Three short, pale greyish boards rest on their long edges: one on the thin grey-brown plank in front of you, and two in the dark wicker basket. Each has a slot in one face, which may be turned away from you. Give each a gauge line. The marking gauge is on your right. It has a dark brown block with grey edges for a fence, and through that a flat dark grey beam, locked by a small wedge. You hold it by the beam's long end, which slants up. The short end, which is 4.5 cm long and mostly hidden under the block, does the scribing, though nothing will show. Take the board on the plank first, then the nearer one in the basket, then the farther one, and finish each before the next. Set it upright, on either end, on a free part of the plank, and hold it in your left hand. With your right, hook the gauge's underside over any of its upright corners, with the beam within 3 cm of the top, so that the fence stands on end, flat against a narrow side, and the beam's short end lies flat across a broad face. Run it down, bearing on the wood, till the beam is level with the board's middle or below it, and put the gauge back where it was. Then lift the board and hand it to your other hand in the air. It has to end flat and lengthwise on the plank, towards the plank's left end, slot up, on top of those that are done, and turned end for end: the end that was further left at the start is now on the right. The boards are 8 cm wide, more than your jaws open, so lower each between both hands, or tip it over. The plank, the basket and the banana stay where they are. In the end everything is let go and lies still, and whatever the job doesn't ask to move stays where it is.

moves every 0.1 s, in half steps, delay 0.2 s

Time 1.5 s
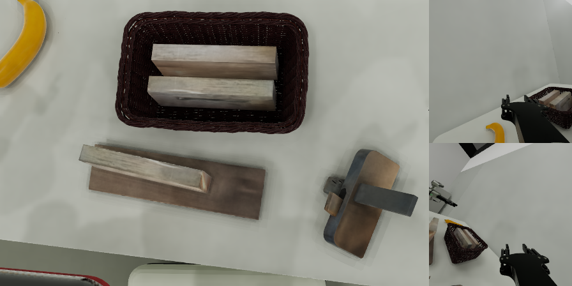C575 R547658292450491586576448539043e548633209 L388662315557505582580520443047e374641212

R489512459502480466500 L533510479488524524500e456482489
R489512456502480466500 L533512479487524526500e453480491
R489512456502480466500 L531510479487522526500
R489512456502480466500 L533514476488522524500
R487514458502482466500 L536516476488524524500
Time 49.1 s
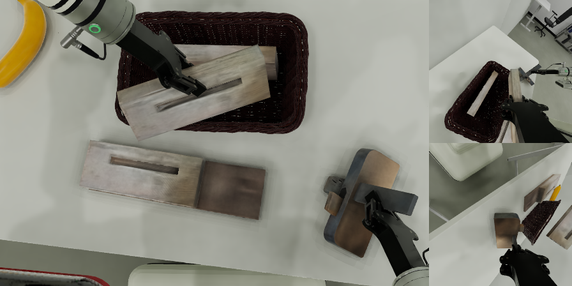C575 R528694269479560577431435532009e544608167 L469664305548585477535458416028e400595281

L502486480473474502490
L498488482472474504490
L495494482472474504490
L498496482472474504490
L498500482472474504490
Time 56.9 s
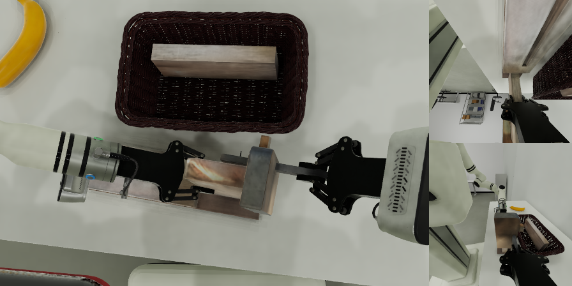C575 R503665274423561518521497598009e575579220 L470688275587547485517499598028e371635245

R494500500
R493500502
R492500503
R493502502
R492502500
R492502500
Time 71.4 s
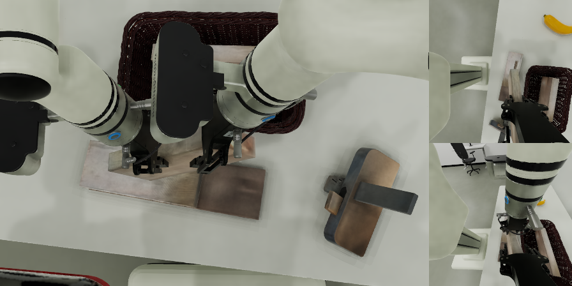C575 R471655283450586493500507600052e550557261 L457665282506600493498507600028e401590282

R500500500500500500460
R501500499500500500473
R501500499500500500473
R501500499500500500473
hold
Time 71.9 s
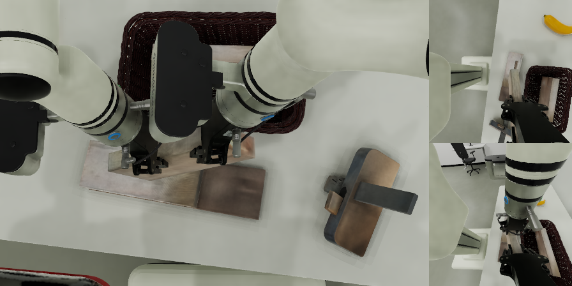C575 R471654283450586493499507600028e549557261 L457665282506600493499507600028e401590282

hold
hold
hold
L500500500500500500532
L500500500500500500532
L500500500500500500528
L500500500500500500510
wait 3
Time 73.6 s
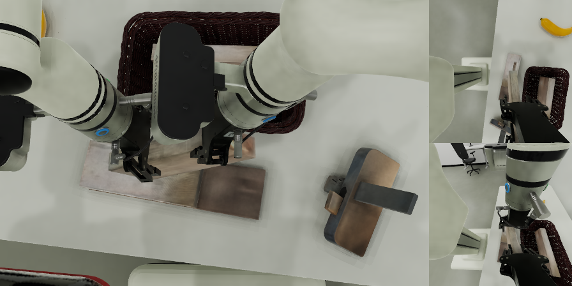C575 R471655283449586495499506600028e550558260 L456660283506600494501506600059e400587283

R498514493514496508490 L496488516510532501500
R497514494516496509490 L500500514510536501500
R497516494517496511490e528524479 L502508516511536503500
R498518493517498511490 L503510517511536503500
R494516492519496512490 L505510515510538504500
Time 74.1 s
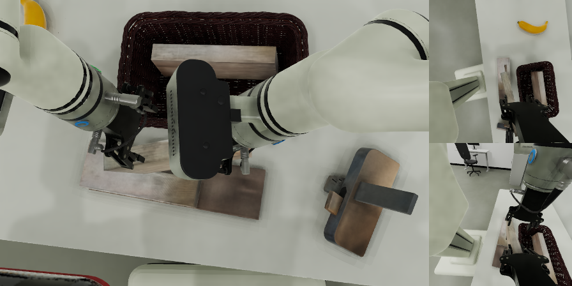C575 R471658282443582503496493600028e556562256 L454656287504600500527499596059e399583283

R495516490519496512490 L506510514510538504500
R497516492519496512490 L506510514510538501500
R497516492519496512490e529540475 L503510514510538501500
R494516492517498514490e528546474 L502510516511536503500
R491516489517496514490 L500510517511536503500
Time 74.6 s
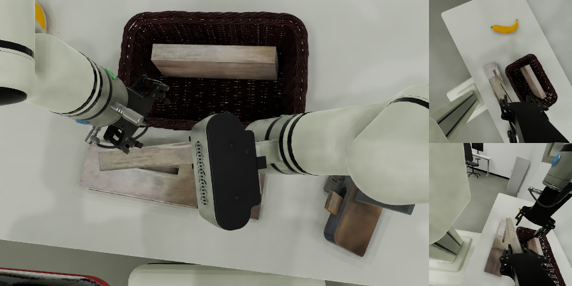C575 R470662281435574515494475597028e562568252 L455658291504600509559491580059e400583283

R491516489519496512490 L502510516510538501500e493514499
R493516487517496514490 L500510517509536503500e492516500
R491514489519496515490e530574445 L503512514509536503500
R493514490517496514490e533594424 L505512513510538501500
R491512492520494514490e529638370 L503514514510538501500
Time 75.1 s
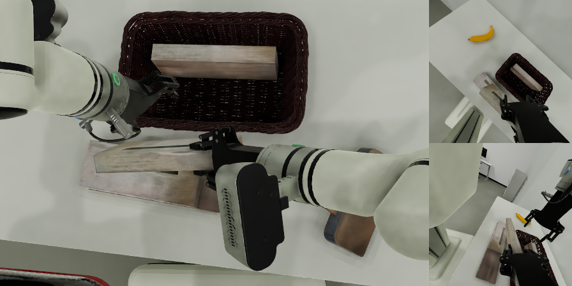C575 R469666280427564524494459591028e567579246 L456660296506598517582486555059e398585283

R490512488526490513490e520658342 L499512518511536503500
R490514488527490515490e507680314 L500512517511536503500
R491520483529490516490e487692295 L502512516510536501500
R492524479530490518490e466696286 L500514517509536503500
R494526478526492516490e443688287 L500514517509536503500
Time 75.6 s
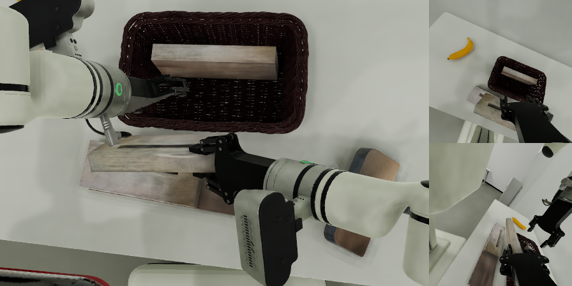C575 R468668280421553531496446584028e571591237 L457662300512596524596483521059e395586283

R492518482519494515490e424670304 L500514517510536501500
R488508489519496515490e407660316 L500514517510536501500e477520498
R488510489517496514490e393658316 L500514517511536503500e479520496
R488508489516496515490e382654322 L503514514510534501500
R486506489519496515490e370650325 L503516511509536503500
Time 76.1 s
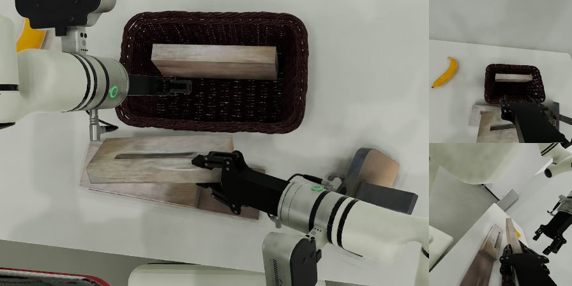C575 R468674277414537536498429570028e569608222 L458665305518594528598485486059e389588283

R486508489520496514490e362646329 L500514517509536503500
R483508489517498511490e356638332 L500514517510536501500
R483508489516500509490e351630332 L499514516510534501500
R478506488517502508490e345624329 L499516516510534501500
R477508489520504505490e337616329 L500514517510536501500
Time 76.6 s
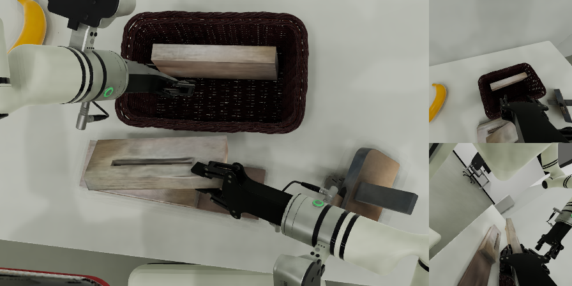C575 R466679275411523539503417556028e563619217 L459668309527592529586491449059e384590282

R473506491518508504490e331608327 L498516517509536503500
R471508492517508502490e324600328 L500518514509534503500e484520493
R471508492516510501490e318590331 L500518514507534501500e486524492
R470508494516512498490e311580333 L503520511507536501500
R469508492516512498490e306570336 L505518513507534501500
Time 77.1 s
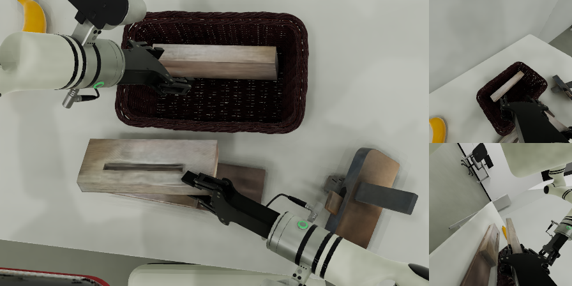C575 R462683274413517547505410543028e556627211 L460671314534590528566499425059e380592281

R470510494516512498490e303562347 L506518511507534501500
R472512498508510500490e308554360 L503520511507536501500
R473510499503510503490e315546372 L503520508507536501500
R476512502501508501490e324538383 L505520510507534501500
R477512503499506501490e333534392 L506518508507534501500
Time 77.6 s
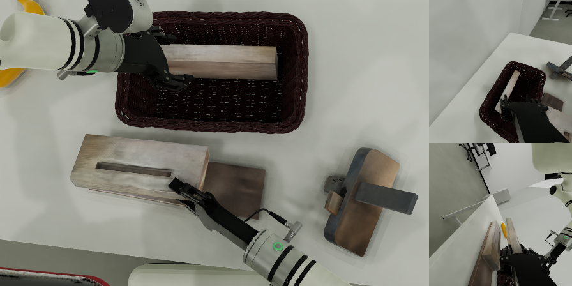C575 R456688273419515557505405532028e547633203 L461675318541588523536508407059e379595280

R485504505e349526398 L506512503503520500500
R489502503497502503490e359522402 L506510503501518499500
R489504503e364522405 L507512504504524498500
R486502503496502504490e369520409 L504512504503520500500
R487500505496500504490e376518410 L504512501503520500500
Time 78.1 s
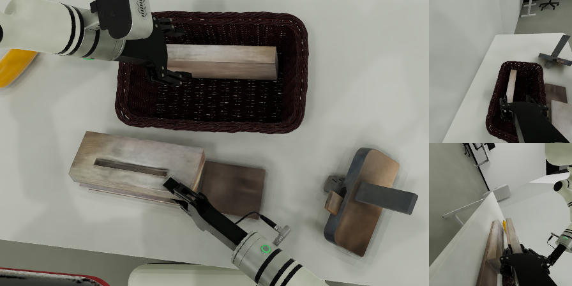C575 R453692274422517560505406534028e542636202 L461678322545587518511515402059e380597280

R487498505496500504490e383518414 L506512503504522501500
R489498503e386516414 L507508501503514500500
R489496503497500503490e390516415 L508506497501510499500
R490498505494500503490e396516418 L507504498501510499500
R492496503e396514418 L504504496500506500500
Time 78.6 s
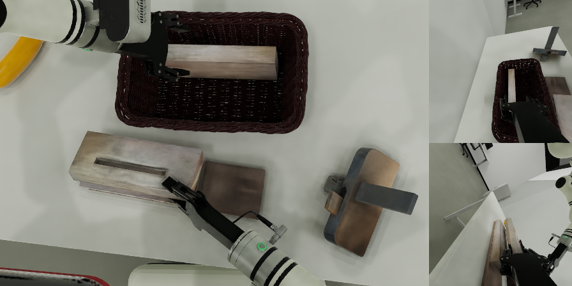C575 R452694274422519560507408538028e540637202 L462680324547587515494520402059e383599280

R493496502e394514417 L504502496
R494496500e396514415 L505500494
R494496500e396514415 L504502496
R494494500e396514415 L504500496
R496494499e396514415 L503500497
R496496499e396514415
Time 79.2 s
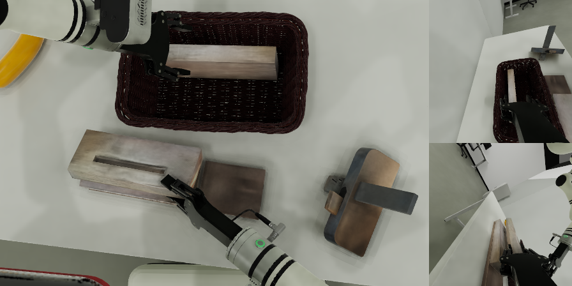C575 R451695275422520559508409540028e540637203 L462680324548587514491520402059e383600280

R496496499e396514415
R496496499e396514415
R499496499e397514414
R499496499e397514414
R499496499e397514414
Re397514414
Re396514415
Re396514415
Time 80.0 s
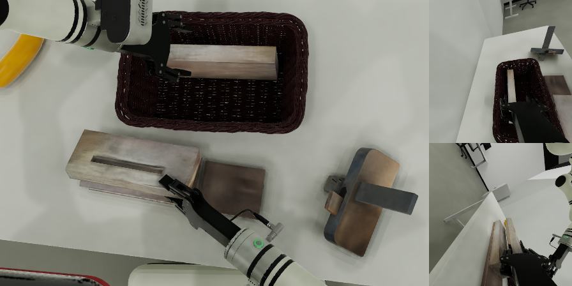C575 R451694275422519559508409540028e540637203 L462680323548587513491520402059e384600280

Re396514415
R500500500500500500515
R500500500500500500515
R500502500500500500513
R503506500
R501504501
R500502500
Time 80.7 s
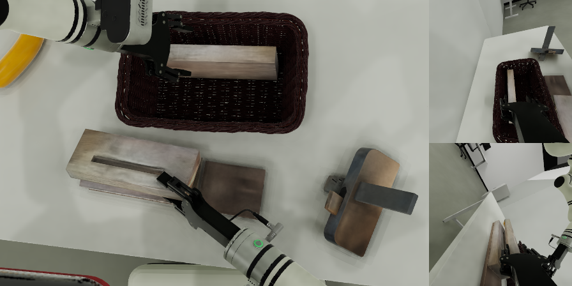C575 R450693275422518559509409540041e540637203 L462680323548587513491520402059e384600280

hold
R498502496
R498502490
R497504477
R495504470e507496501
R509502464501500496500e521488498
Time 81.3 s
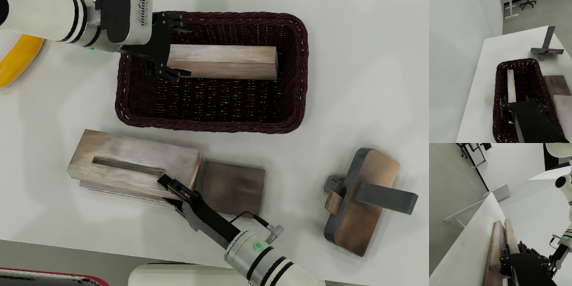C575 R450694273422519559508409540041e541637202 L462680323548587513491520402059e384600280

R527500465500500492500
R552498472500500483500
R566498474499500477500
R559498484501502482500e551458493
R560498486501502482500e550456500
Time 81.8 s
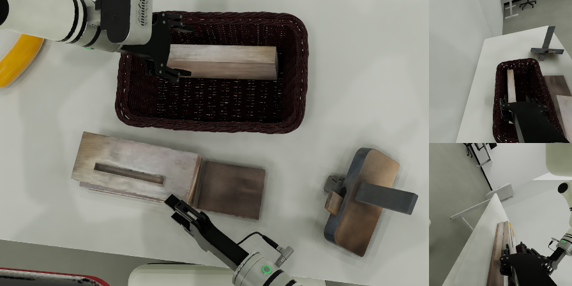C575 R456693266423524559500408538041e547632199 L462680323548587513491520402059e384600280

R566494488499500480500
R577494488501500476500
R552498491498502484500
R551498490498502484500 L503504500
R563492491501500479500 L504508501
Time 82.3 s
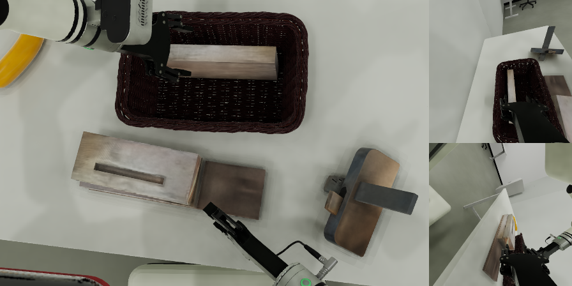C575 R472691262429537560484408537041e559619195 L462680323548587513491520402059e384600280

R579494489502500474500e534438488 L506510500
R551498490501500484500e523460497 L503506500
R549498489498502487500 L504508501
R563492488499500480500 L506514503
R580492488501502476500 L510518501
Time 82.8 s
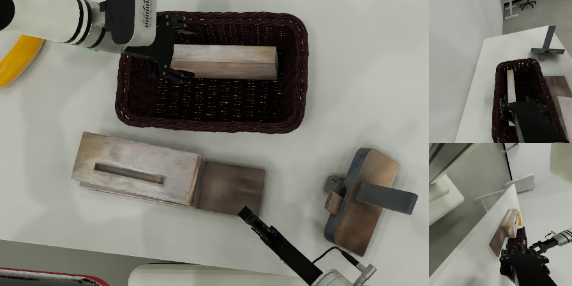C575 R484689261434545560471411535041e564609192 L463682323548587513491520402059e385601279

R551496490501502484500 L507512501
R549498489498500484500 L507514501
R563492491501500479500e514448497 L510520504
R580492488502500474500 L514524502
R551496490498502487500 L511514500
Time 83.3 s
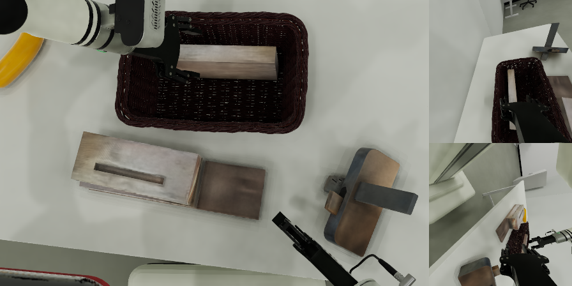C575 R499687259442554561457416533041e567598189 L465685324548587513491520402059e388602279

R549494492500502486500 L511514500
R561490491502502480500 L513520504
R573492487502502477500 L516522501
R551496487498502484500e503464503 L513514498
R541494492500500489500e504468507 L510510501
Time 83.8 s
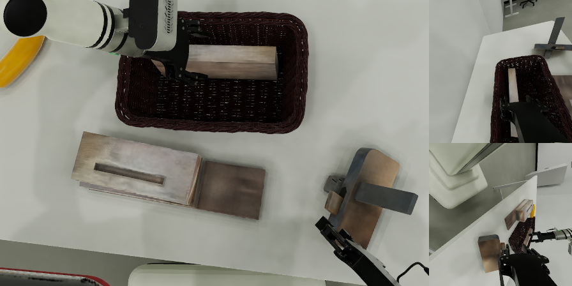C575 R514685257452562562443424532041e568587187 L467690325547587513491520402059e393605278

R538494495500500489500 L509510503
R538496495501500487500 L508510500
R531498493500502492500 L506508500
R525498494498502493500 L504506501
R521498495500500494500 L504504501
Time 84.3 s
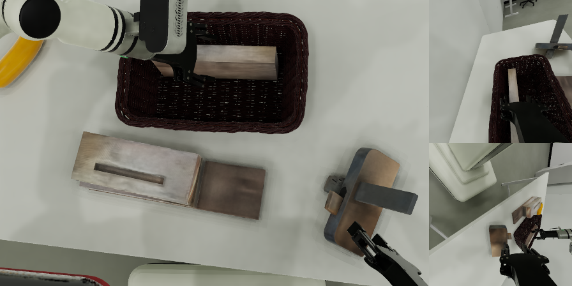C575 R523683255459566563436430531041e568580186 L469693325548587513491520402059e397607278

R518498495500500494500 L506504500
R518498495 L506506503
R518498495500500494500 L506506503
R520500497500500494500 L506506500
R514500497 L506504500
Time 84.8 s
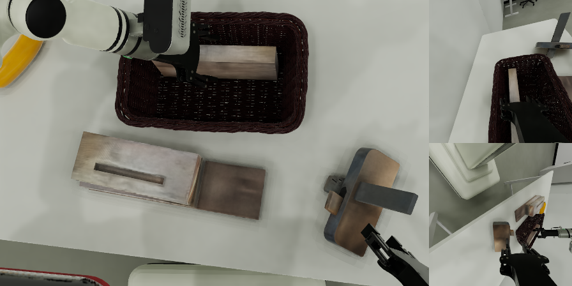C575 R528682254462568563433433531041e568577186 L470695325548587513491520402059e399607277

R510500498
R506500500
R504502498
hold
hold
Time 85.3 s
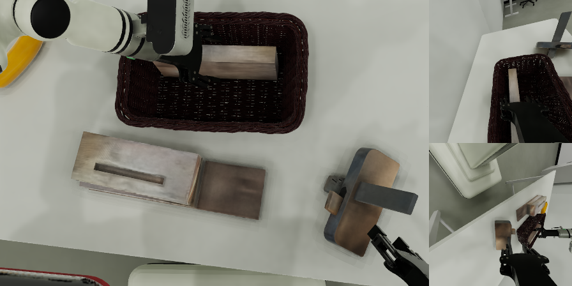C575 R530682254463568563431434531041e568576186 L471695325548587513491520402059e400608277

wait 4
R500502503501502499500 L498500496499500499460
R499504507503504497500 L498502490499500499460
R496508510504504498500 L494502489500500500460
R496508513504506498500 L490506490500500503471
R498512517506506497500 L490504496500500503472
R496514518508508497500 L490504499499500501472
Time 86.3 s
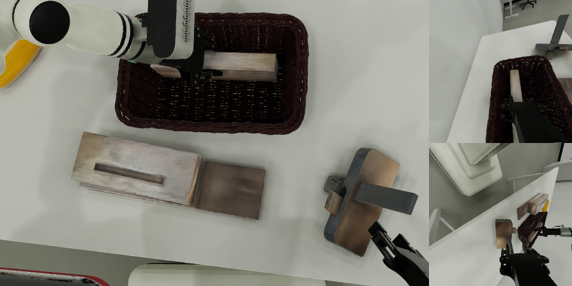C575 R530683256466568565431435531041e567579183 L472695324549586513491520402029e398608277

R496518524510510498500 L492504500499500501472
R497522527510510498500 L492504500
R494522530510510495500 L494504500
R495522528508510497500 L494504500
R494520527506508500500e480546489 L494494500
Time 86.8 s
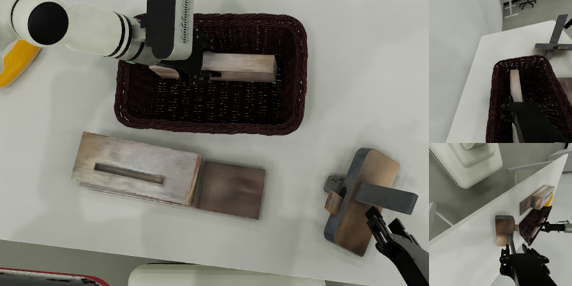C575 R529688262474563573430435531041e561590177 L471695324549587513490520402029e397608277

R495520526506504497500 L494486500
R492516526 L499462501
R494514521503502500500 L504442504
R495508517 L504432507
R495506511 L503434508
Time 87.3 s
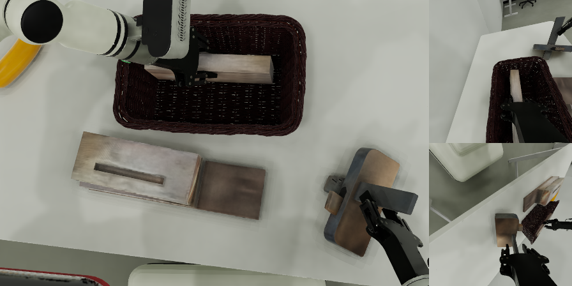C575 R528693268478560577431435531041e557600174 L470690322547587511491518402029e395605278

R497506509 L503442508
R497504506 L504462507
R497500503 L506466505
L507466501
L510464504
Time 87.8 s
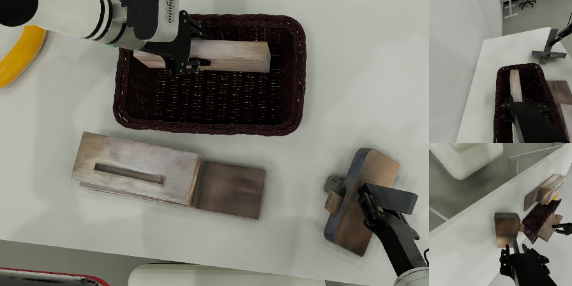C575 R528694269479560577431435531041e556603175 L469680323547588512490518402029e391599280

L510470504
L509472503
L509476503
L509478503
L510476501
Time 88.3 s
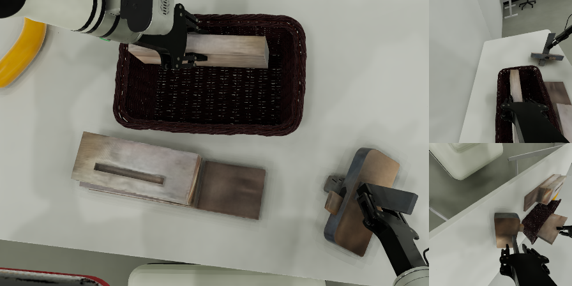C575 R528694269478560577431435531041e556603175 L469675323547588512490519402029e390596281

L510474501
L510480501
L509486503
L510490501
L510490501
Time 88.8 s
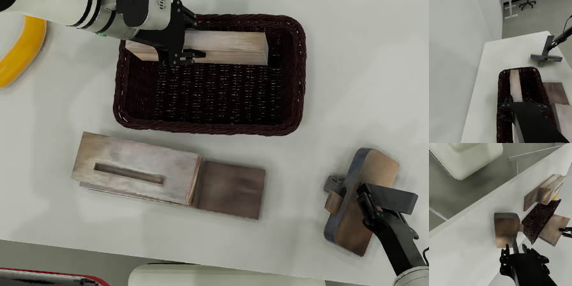C575 R528694269478560577431435531041e556603175 L469672323547588512490519402029e390595282

L509490503
L509490503
L506492503
L504496501
hold
hold
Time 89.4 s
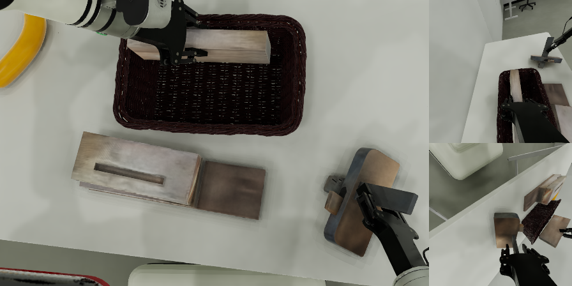C575 R528694269478560577431435531041e556603175 L470671323548587512490519402029e390595282

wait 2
R500500500500502500460 L500498497497496500490
R500500500500502500460 L500496494494492500490
R500502497500500500471 L500492489487488502490
R501502499500500500491 L498490487482482502490
R500500500500500500492 L500486483476476502490
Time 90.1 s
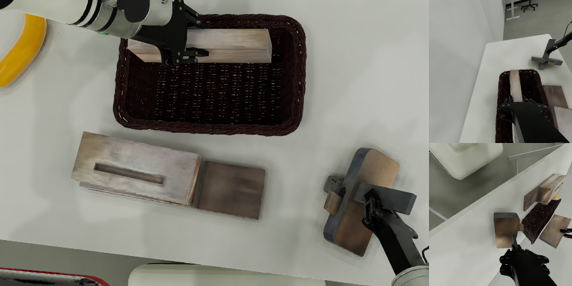C575 R528694270479560577431435531009e556603174 L470671323547587511494516401029e390594282

R500500500500500500492 L499484477473474502490
R500500500500500500492 L501484476473474502490
L501484476473474502490
L499484477470472502490
L501484476470472502490
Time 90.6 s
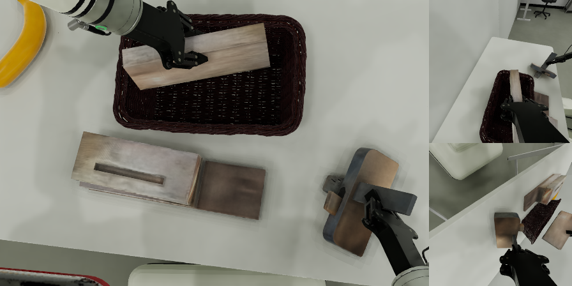C575 R528694270479560577431435531009e556603174 L470667318544590502516495401029e394591282

L499486475472472504490
L501484473472474504490
L499484475472474501490
L502484474472472501490
L499486475470472502490
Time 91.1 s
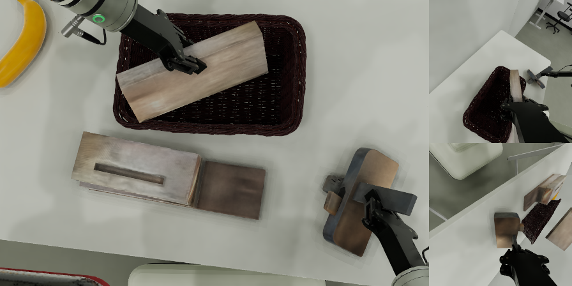C575 R528694270479560577431435531009e556603174 L470662313544590491540472413029e397588283

L499486477472474504490
L499488475470474502490
L501490473470472502490
L499496475470472502490
L499500475470474502490
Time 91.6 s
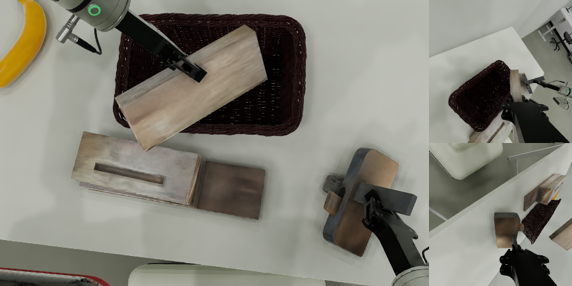C575 R528694270479560577431435531009e556603174 L470658307546586479562452438029e399587283

L496504475470472502490
L499502472470472502490
R502492504 L496502475470472502490
R502482507499500501492 L495500476470472502490
R502472513493504507492 L496500475470472502490
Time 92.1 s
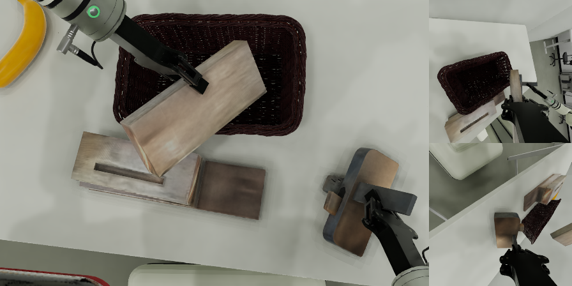C575 R528694270479560577431435531009e556603174 L470658302551581471573442465029e398590282

R500468514489506512492 L495500476470472502490
R495468514483508515492 L495500479470472502490
R492474512479510519492 L495500479472472501490
R486474512478512523492 L497500477472472501490
R486478509475512523492 L497500477470472502490
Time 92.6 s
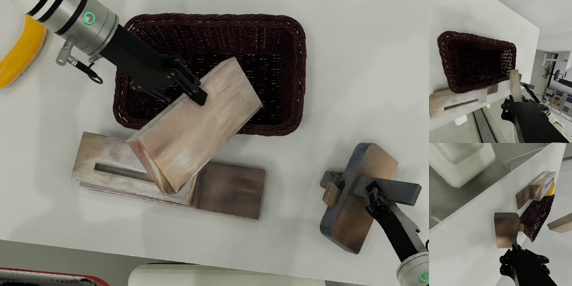C575 R527688272477566572439432542009e559598176 L470657296557574465579439499029e392594282

R483478512475512523492 L497502480470472502490
R483478512475510523492 L498504479472472501490
R483476512478510523492 L497508477470470502490
R483474512478512523492e522490535 L495512476470470502490
R483474512477512525492e518492533 L494516478470472502490
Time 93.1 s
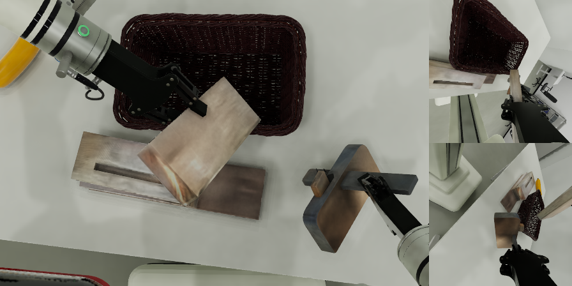C575 R524683274469575559461434564009e565593183 L470658291565566463576444534029e384599280

R481474512475512526492 L494518478470472502490
R483476512477514525492 L497518477470472502490
R483476512478514523492 L497518477470472499490
R483476512477512525492 L497518477469472501490e465540467
R483476512478512526492 L495518476470472502490
